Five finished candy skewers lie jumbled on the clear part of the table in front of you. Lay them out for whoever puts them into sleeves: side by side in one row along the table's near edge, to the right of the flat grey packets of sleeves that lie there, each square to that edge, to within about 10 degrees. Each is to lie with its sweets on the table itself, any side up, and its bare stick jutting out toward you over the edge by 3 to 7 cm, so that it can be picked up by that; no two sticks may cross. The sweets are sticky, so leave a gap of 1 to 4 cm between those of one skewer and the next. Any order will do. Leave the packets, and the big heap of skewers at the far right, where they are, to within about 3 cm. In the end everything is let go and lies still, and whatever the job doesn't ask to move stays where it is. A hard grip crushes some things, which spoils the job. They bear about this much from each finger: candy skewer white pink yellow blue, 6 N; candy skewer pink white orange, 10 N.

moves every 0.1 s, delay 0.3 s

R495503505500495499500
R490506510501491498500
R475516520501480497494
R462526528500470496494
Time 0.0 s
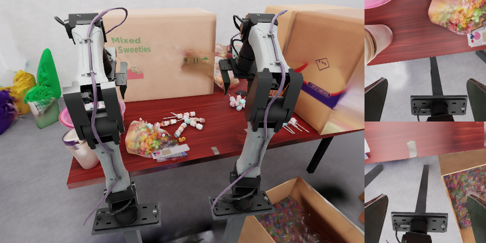C535 R552587423491591541599504511087 L437583406494588547599501510087

R446538536500458496489
R436545542500451497492
R428548543502447499488
R425548544504445501492
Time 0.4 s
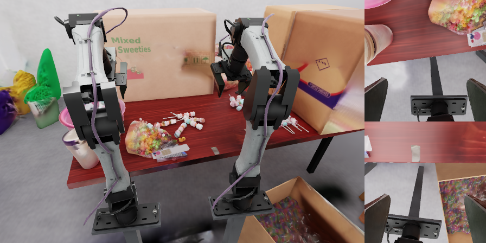C535 R544592428487592538595502530081 L437583406494588547599501510087

R425547542507445504488
R425546541508444506493
R424542541511445509489
R422538543514445511492
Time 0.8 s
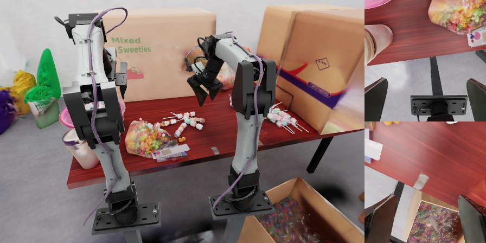C535 R523609441473593524569501573066 L437583406494588547599501510087

R422536541516446514488
R422536540516447515492
R430533534514454515491
R438530529513461514495
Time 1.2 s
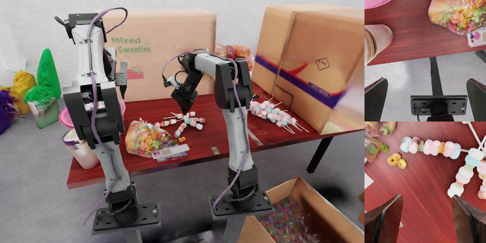C535 R501628454459591510523500597053 L437583406494588547599501510087

R456520517509472511495
R468511511506481509500
R480502504503488507500
R486498500501492506500
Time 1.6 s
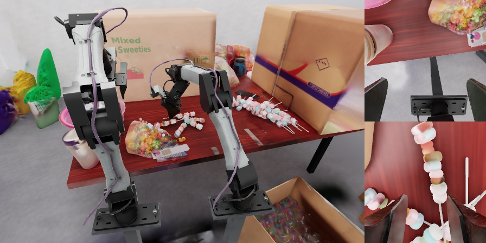C535 R481641465448585501483488598043 L437583406494588547599501510087

R489498496500495504500
R491499496499496503500
R491500496499496503500
R491500495499496503500
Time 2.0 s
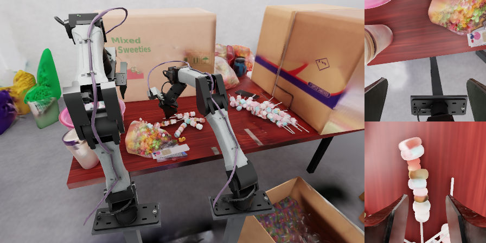C535 R477643468444583500474482595041 L437583406494588547599501510087

R493500495498497503500
R495502496498498502500
R498502497
R500502498
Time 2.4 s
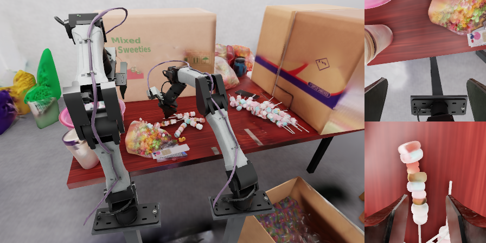C535 R475642468443582499472481594041 L437583406494588547599501510087

R501500498
hold
hold
R500504500499500499500
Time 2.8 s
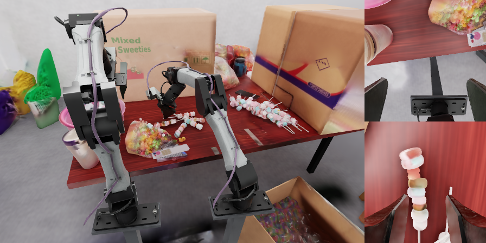C535 R474643468441581498471482594041 L437583406494588547599501510087

R500508501498500498500
R500517500496500497500
R502525496494500496500
R504531493492500496500
R505532492492501495500
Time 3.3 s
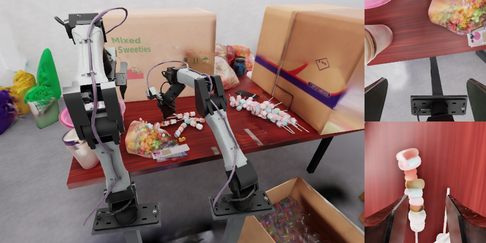C535 R473644469441581498471481594041 L437583406494588547599501510087

R505525493493501496500
R504518494495501497500
R503509496497501498500
R503504497
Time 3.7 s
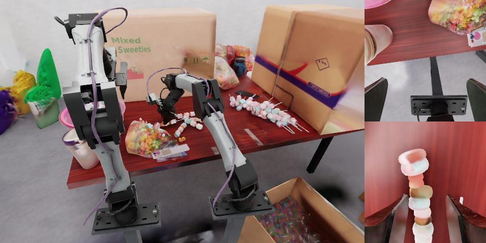C535 R474653468444582493471488595041 L437583406494588547599501510087

R503503497
R503503497
R503503497
R503503497
R503503497
R503503497
R502503497
R502503497
R502502498
R502502498
R502501499
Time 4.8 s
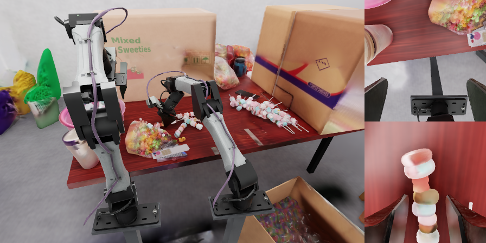C535 R474656467445583491470491595041 L437583406494588547599501510087

R502501499
hold
hold
R501500500500500499494
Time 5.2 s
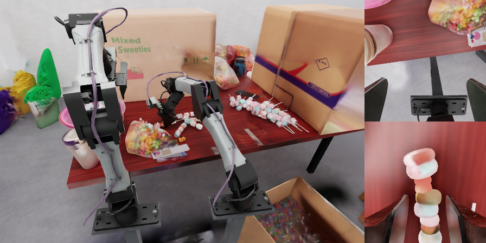C535 R474657467445583490470492595041 L437583406494588547599501510087

R501500500500500499494
R501499500500500499488
R500499501500500500488
R500499502500500500488
R500499502501500500488
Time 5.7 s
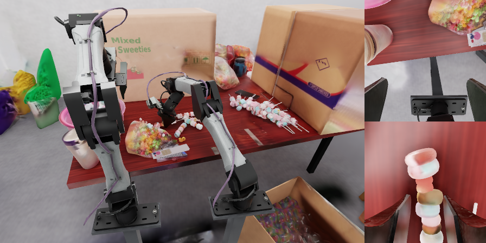C535 R475657466445583489471493595033 L437583406494588547599501510087

R499499503501500500489
R499499503501500500492
R499499503501500500494
R500499502501500500494
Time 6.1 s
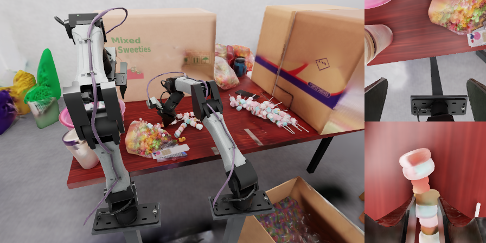C535 R475657466446583489471494595021 L437583406494588547599501510087

R499495502501500501504
R499491502502500501500
R498481503504500502500
R498471504506500503500
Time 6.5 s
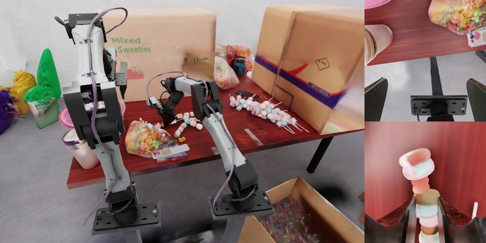C535 R475657467446583489471493595021 L437583406494588547599501510087

R497461505508500504500
R497451506510500505500
R497448507510500505500
R497449507510500505500
R497458505509500505500
R498465504507500504500
R498468503506500504500
R498470503506500503500
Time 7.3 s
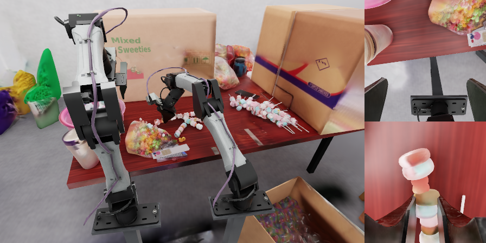C535 R474651468444583493471489595021 L437583406494588547599501510087

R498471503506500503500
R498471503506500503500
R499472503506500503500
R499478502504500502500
